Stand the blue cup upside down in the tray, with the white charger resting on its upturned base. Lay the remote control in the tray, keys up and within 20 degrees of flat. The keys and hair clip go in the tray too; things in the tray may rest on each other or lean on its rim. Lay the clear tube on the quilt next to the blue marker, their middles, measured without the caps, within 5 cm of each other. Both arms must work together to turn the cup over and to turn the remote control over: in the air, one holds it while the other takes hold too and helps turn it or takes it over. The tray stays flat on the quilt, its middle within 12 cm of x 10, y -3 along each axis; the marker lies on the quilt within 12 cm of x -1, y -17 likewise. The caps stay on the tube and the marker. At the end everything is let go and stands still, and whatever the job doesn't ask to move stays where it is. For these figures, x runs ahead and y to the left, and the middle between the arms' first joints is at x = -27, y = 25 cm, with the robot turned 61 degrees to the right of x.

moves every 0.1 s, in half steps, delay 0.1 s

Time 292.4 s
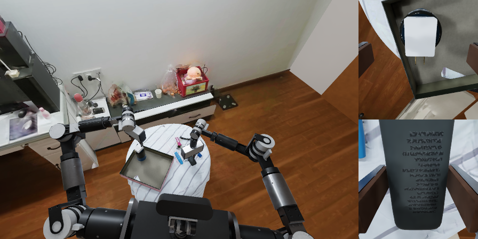C552 R527781383500600500589500546042e605702353 L439745391500600500581501442074e360682367

R498474500
R500486500
R500496500
hold
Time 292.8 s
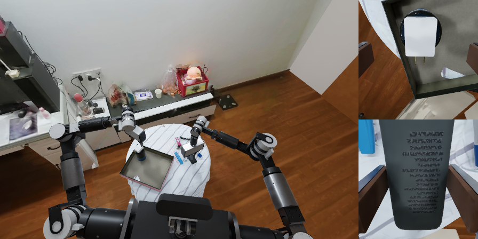C552 R527776383500600500589500546042e605699353 L439745391500600500581501442074e360682367

hold
R496502496498498504490e506504501
R480506486494496515490e520512502
R463508470487494530490e537524504
R451504457482492540490e555536502
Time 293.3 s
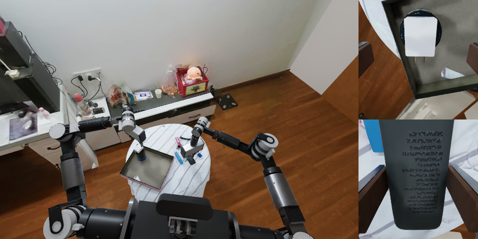C552 R523777380491599496587510548042e608701353 L439745391500600500581501442074e360682367

R442492450477492551490e566546501
R438472446476496561490e580554495
R443450452477502567490e589560490
R452426465477508571490e593564482
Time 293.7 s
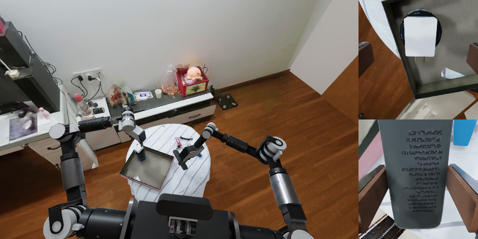C552 R509772369450584480571553546042e624711352 L439745391500600500581501442074e360682367

R470408483479516571490e596564474
R492398505479522567490e595562466
R515396527480528560490e592560460
R535404545482534554490e590556454
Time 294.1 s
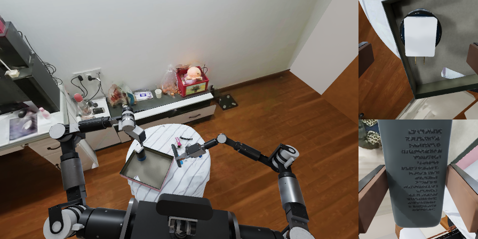C552 R503750368412542480536589527042e644725346 L439745391500600500581501442074e360682367

R552418555481536546490e583548451
R565438559482536538490e573540450
R567458559483534530490e563532453
R562474550484528520490e550524460
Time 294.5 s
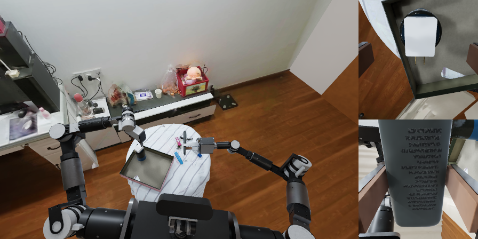C552 R515733380400508503508599507042e661735336 L439745391500600500581501442074e360682367

R548486535489520513490e535518470
R528494519495512507490e520510482
R511500505e507502493
R502500502
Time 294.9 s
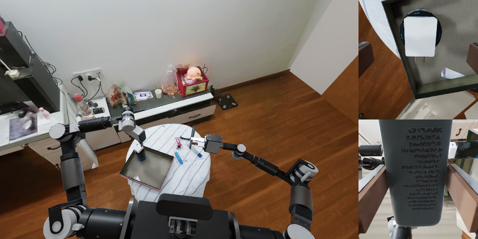C552 R523730387401500516500600500042e668738331 L439745391500600500581501442074e360682367

hold
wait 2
L510506495496502496500e502506502
L538516482488506485500e503518506
L573526466479508472500e505534510
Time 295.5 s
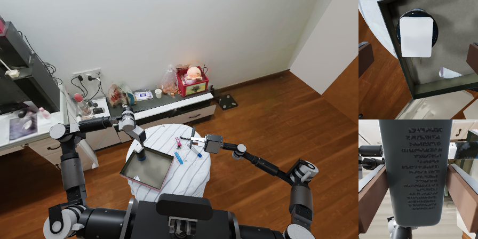C552 R523730387401500517500600500042e668738330 L441746390503600498581496441074e360683367

L602530453470510461500e509548513
L625524444465510451500e512562515
L641508443462506442500e512574515
L648486450461498434500e509582511
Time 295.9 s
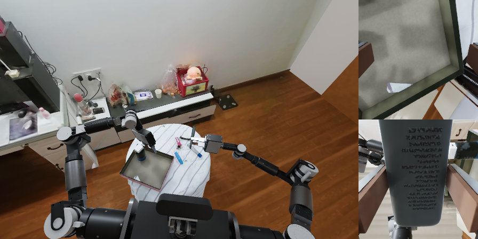C552 R523730387401500517500600500042e668738331 L466750379536590473568456441074e362694370

L643464469460490432500e511586507
L634450496463484434500e515590504
L617444524463476438500e514590500
L592444548466470443500e512586495
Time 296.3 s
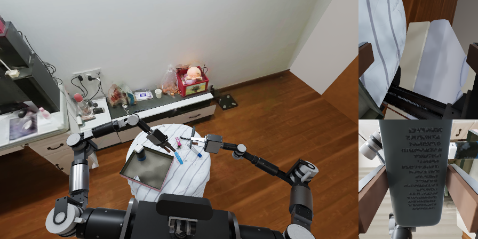C552 R523730387401500517500600500042e668738331 L498740375577548459536413466073e364713371

L568454569469466451500e509578491
L549468577472466461500e509568489
L530484573477470470500e507558489
L514494559484478480500e505542489
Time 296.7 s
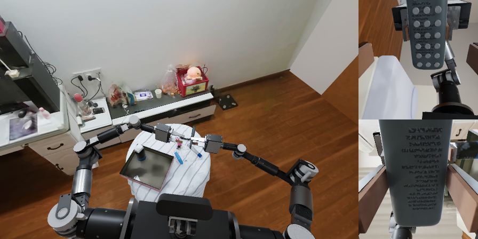C552 R523730387401500517500600500042e668738331 L512730391597509476507401493073e366728370

L506500534491488489500e503524494
L503502512496496496500e502510498
L500500502
hold
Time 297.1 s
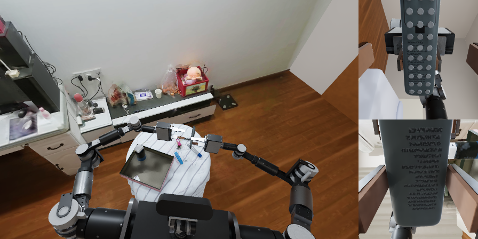C552 R523730387401500517500600500042e668738331 L514730398599500483500400499073e367734369

hold
hold
L512502499
L522502496
L525500493
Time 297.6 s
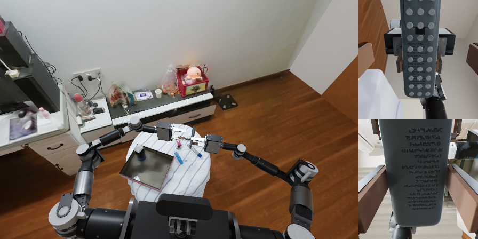C552 R523730387401500517500600500042e668739330 L515730397599500484500400500073e368734369

Re493528493 L526500495e526528499
Re491532493 L516500496e521538494
L518500496
L524500495
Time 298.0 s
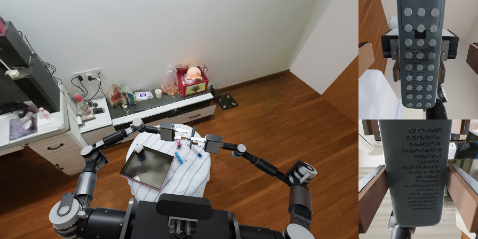C552 R523730387401500517500600500042e667741330 L520730397599500484500400499073e373738369

L516502496
L516500496e518516498
L524500495e524518499
Re496516496 L516500496
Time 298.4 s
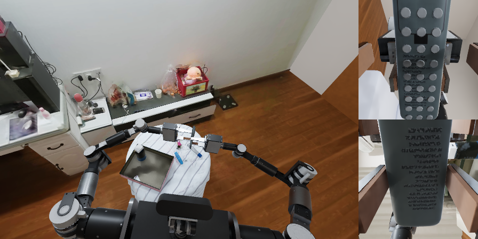C552 R523730387401500517500600500042e667742330 L524730396599500484500400499073e376740369

Re496516496 L514500497
L520500496
L512500497500500500460
L502500500500500500460
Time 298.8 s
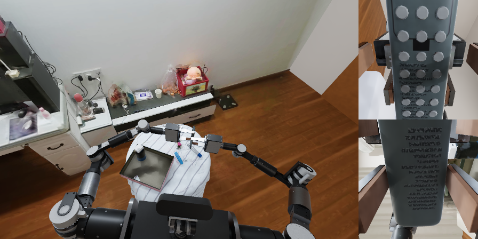C552 R523730387401500516500600500042e667743329 L528730395599500484500400500062e379740369

L500500500500500500460
L500500500500500500460
L500500500500500500460
L500500500500500500460
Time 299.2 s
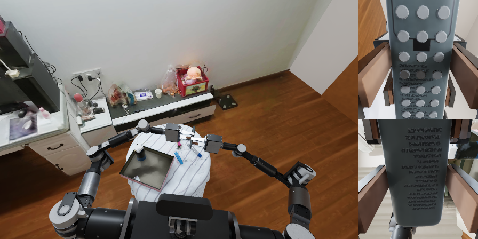C552 R523730387401500517500600500042e666744329 L528730395599500484500400499042e380740369

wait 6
R500500500500500500520
R500500500500500500520
R500500500500500500513
hold
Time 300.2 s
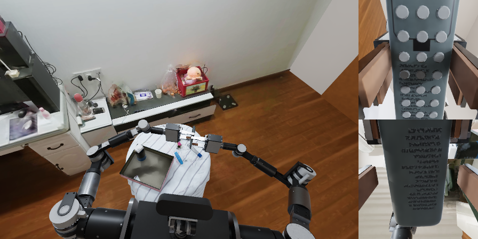C552 R523730387401500517500600500062e667744329 L528730395599500484500400499042e379740369

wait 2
R510500497 L490500501
R520500496 L480500504
R524490497 L476492505
R526482497 L474482505
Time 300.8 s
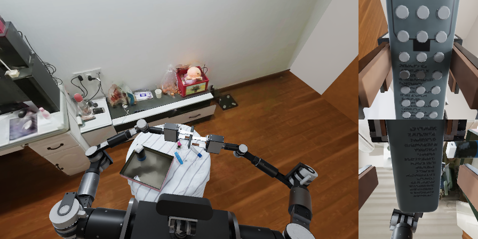C552 R526730386401500516500600500062e669743328 L525730396599500483500400499042e378740369

R540464494 L478462504
R551446492 L484446504
R557438492 L486440503
R561436491 L484436502e489470507
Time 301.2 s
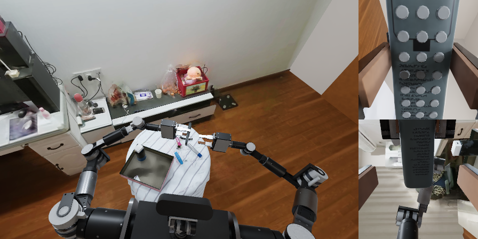C552 R535721385401500516500600500062e676737325 L521721396599500483500400500042e374735370

R557442492e538474476 L486440501e490474505
R550448493e530482477 L488448503
R526474497 L494472503
R506494501 L498494500
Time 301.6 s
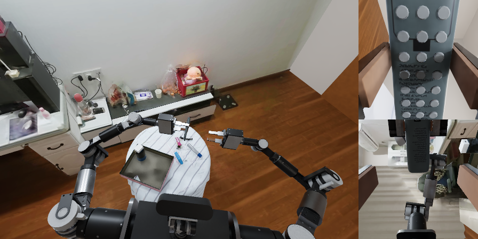C552 R546709383401500516500600500062e683731320 L518709397599500484500400499042e372729371

hold
hold
L503506488504504504490e502494502
L507526451519514510490e504488504
L509554411538526520490e509480507
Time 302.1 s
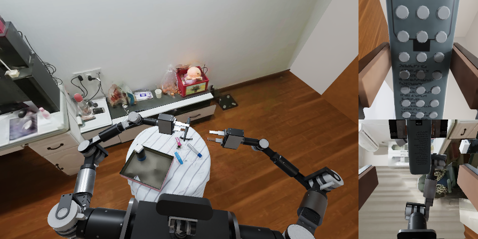C552 R547709383401500516500600500062e684731320 L518711394598503480503400495042e372727372

L501584381553538528490e513470509
L484610369566548533490e517462510
L458630376574554536490e517456510
L429640397577560540490e519452510
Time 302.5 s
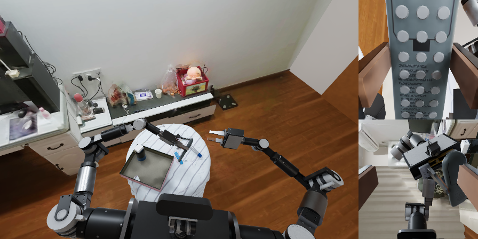C552 R547709383401500516500600500062e684731320 L515732367583539460515415449042e375720374

L402640428577566544490e523450510
L386628464575566546490e525448507
L379604497571562545490e523450506
L380574523563558542490e519454504
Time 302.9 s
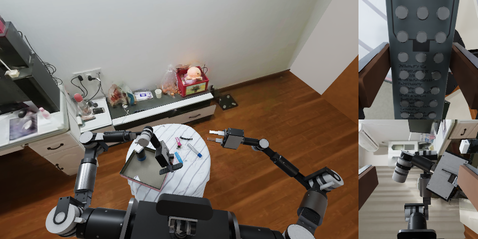C552 R547709383401500516500600500062e684731320 L492763354539586466499464407042e380710375

L391548538554552538490e518458502
L412526542544542534490e516464502
L437510535531528525490e512474501
L466502520518516514490e506486499
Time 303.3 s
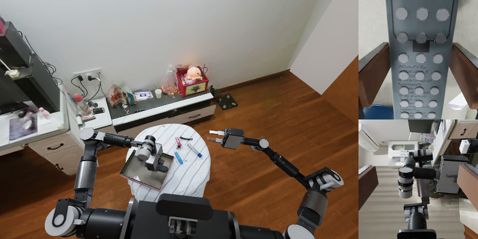C552 R547709383401500516500600500062e684731320 L470772362505600495469496405042e383702376

L489500507507506505490e504494500
hold
hold
hold
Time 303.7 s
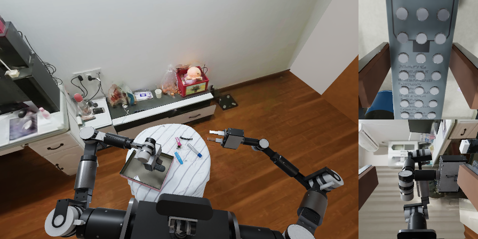C552 R547709383401500516500600500062e684731320 L467773364500600500465500406042e384700376

hold
L500510500
L500522500
L500526498
L500526498
L500516500
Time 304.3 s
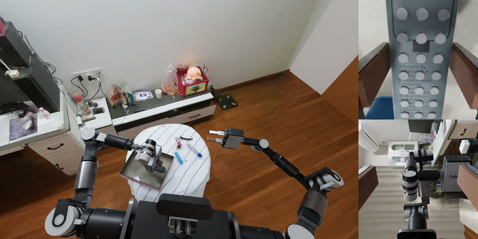C552 R547709383401500516500600500062e684731320 L467777364500600500465500407042e384703376

L498518500e498528500
L498526500e498536500
L500516498
L500516498
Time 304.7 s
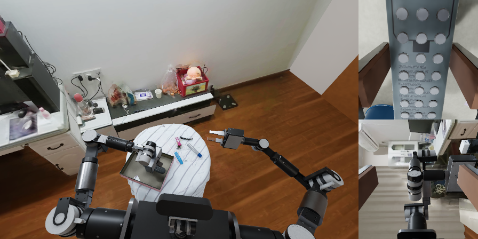C552 R547709383401500516500600500062e684731320 L467781364500600500465500407042e384708376

L500526500
L500516500
L500516500
L500526500e500534498
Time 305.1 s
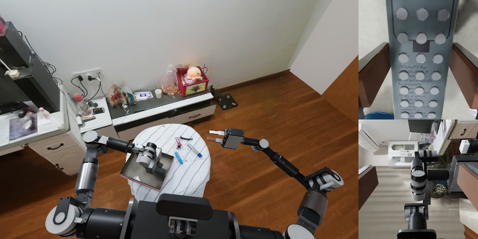C552 R547709383401500516500600500062e684731320 L467785364500600500465500406042e384711376

L500516498e500532498
L500514498
L500520500
L500520500
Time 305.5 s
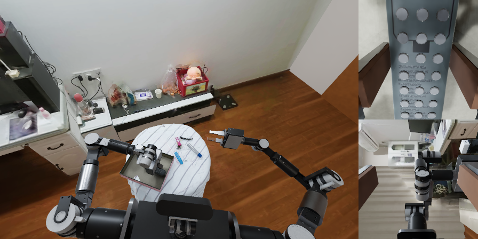C552 R547709383401500516500600500062e684731320 L467789364500600500465500406042e384715376

L500514500
L500506498500500500514
L498502498500500500513e498512498
L498502500500500500508e498512498
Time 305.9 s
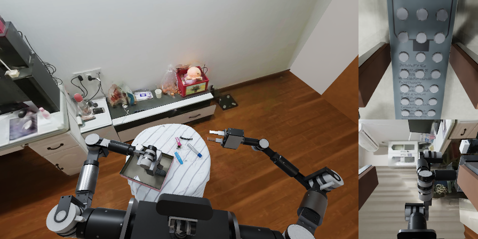C552 R547709383401500516500600500062e684731320 L467791364500600500465500406052e384717375

hold
hold
hold
L500484500
L500470500
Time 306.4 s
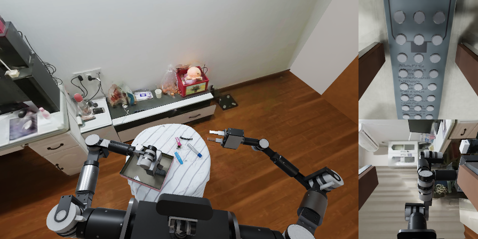C552 R547709383401500516500600500062e684731320 L467791364500600500465500406056e384717375

L502446502500500500519
L502426500500500500519
L502420502500500500505
L500418502e504462502
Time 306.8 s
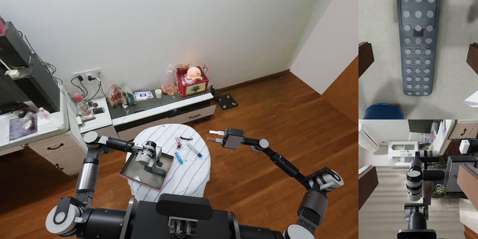C552 R547709383401500516500600500062e684731320 L467778364500600500465500406074e384710376

L500440502e502478500
L502464500
L502484500
hold
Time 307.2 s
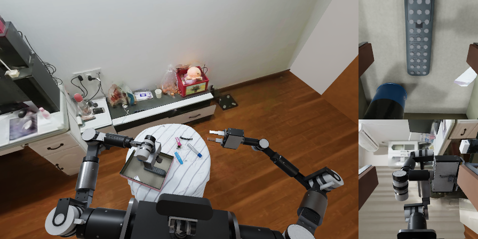C552 R547709383401500516500600500062e684731320 L466767364500600500465500406074e385705376

hold
hold
L484484518e484492498
L442444563502498502500e447474492
L400402597e412454483
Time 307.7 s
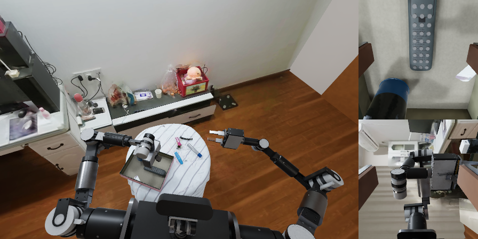C552 R547709383401500516500600500062e684731320 L463763368499600500465500407074e381702375

L376380598e397448473
L381384575500500496500e406454470
L422424541e439470476
L471472513e479490490
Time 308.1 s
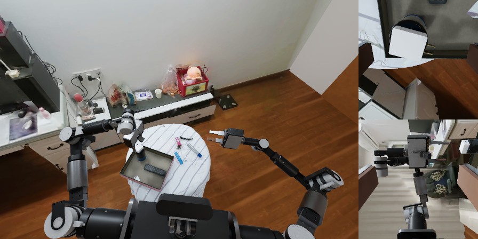C552 R547709383401500516500600500062e684731320 L439740386500600500464500407074e363694371

L496494502
hold
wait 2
R494504501e496502502
R480518502501498494500e485500514
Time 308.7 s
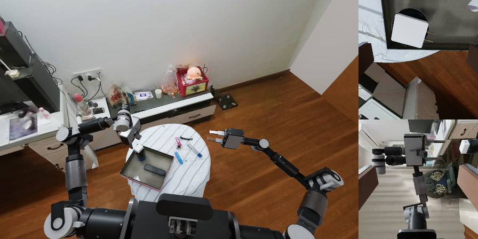C552 R546709383401500517500600500062e683731321 L437738387500600500465501406074e361692370

R460536502504494485500e471496529
R440552506506492481500e456492543
R426568508505490475500e443488552
R418582507509488467500e430482560
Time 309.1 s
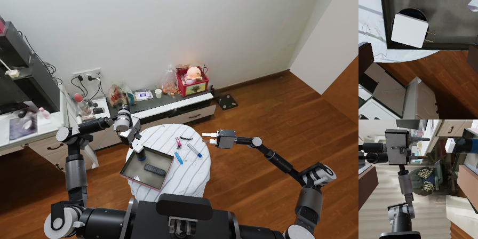C552 R536719384401512512512599504062e676729328 L437738387500600500465501406074e361692370

R415596511512490461500e420476563
R415606515511490457500e410470562
R420612521515492452500e402464561
R431612528519494450500e397458553
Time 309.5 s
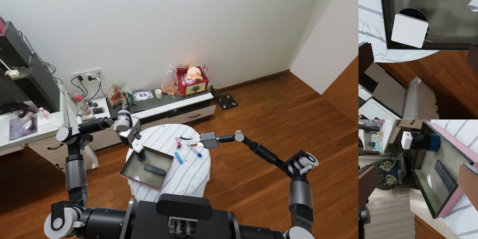C552 R519742388410542507543589514062e658724341 L437738387500600500465501406074e361692370

R446606536521496449500e394454548
R461596546523500447500e394452540
R476580553525504449500e395450529
R484560558525506455500e404452520
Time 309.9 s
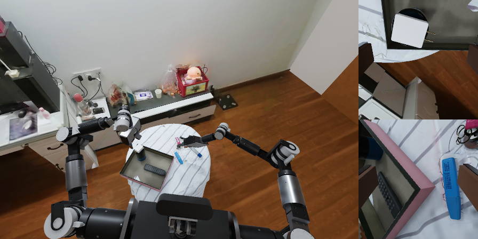C552 R509765397434573516574561528062e635714350 L437738387500600500465501406074e361692370

R494542559526506459500e409456514
R500526554524506463500e420462507
R501512548521506472500e434470503
R500502536518504480500e454478501
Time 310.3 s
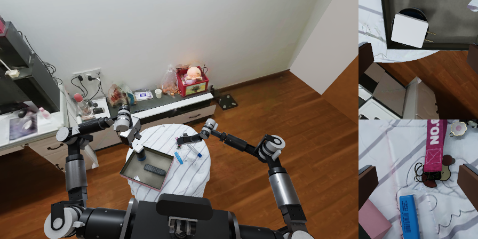C552 R508774410459585534590530532062e617705353 L437738387500600500465501406074e361692370

R500498520511502489500e474486499
R499498506e492494499
hold
hold
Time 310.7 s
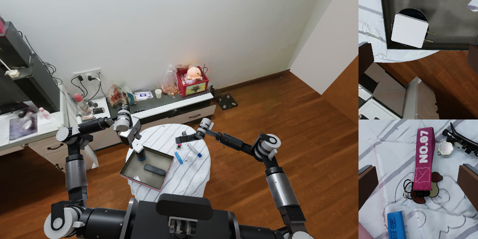C552 R509774414466585541592521533062e612703353 L437738387500600500465501406074e361692370

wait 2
R498510502500500500491
R496520504500500500491
R496524504498500500488
R496524504500500500490
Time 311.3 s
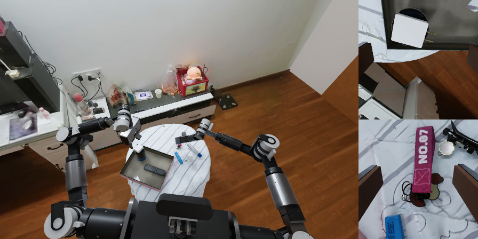C552 R508777415466585541592521532051e611704353 L437738387500600500465501406074e361692370

R494524503
R496524502
R496524504
R494524505
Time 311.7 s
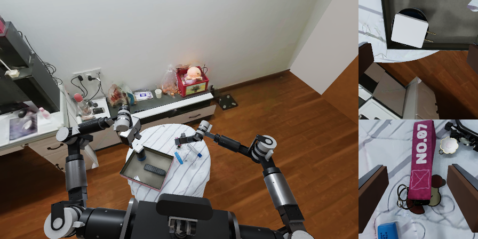C552 R507782416466585541592521532045e609707353 L437738387500600500465501406074e361692370

R496522504
R496520502
R496516502
R498512502
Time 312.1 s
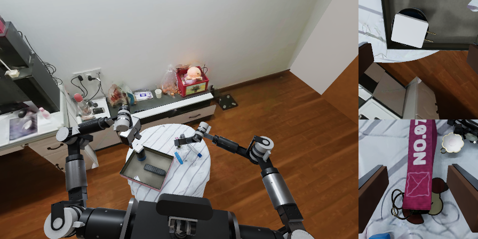C552 R506786417466585541592521532045e608710353 L437738387500600500465501406074e361692370

R500506500500500500460
R500502500500500500460e500512500
R500500500498500500477e500510500
R500500498498498500477
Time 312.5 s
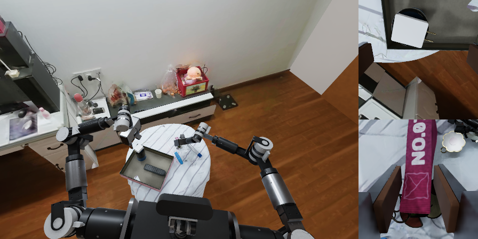C552 R506787417466585541592521532024e608712353 L437738387500600500465501406074e361692370

R500500500500498500476
R500486500
R500472500
R500448500
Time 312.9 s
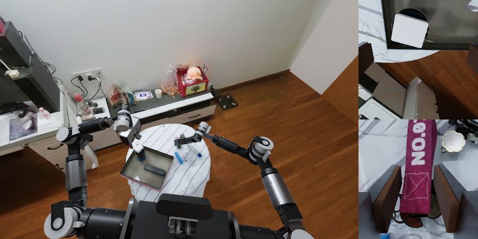C552 R506785417466585540592522533024e608710353 L437738387500600500465501406074e361692370

R500428500
R498412502
R498402502
R500408502
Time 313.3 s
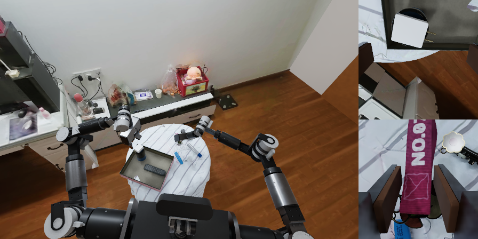C552 R506769417466585540592522532024e608702353 L437738387500600500465501406074e361692370

R500418502
R498440500
R498462500
R500482500
